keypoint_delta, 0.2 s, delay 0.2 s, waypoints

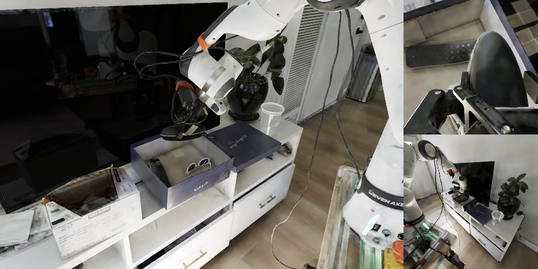R -69 531 878, -56 83 2, -25 -20 95, 67. Camera 918, 2 53 85, 100 -5 0

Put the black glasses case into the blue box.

R500582521488491543510505468
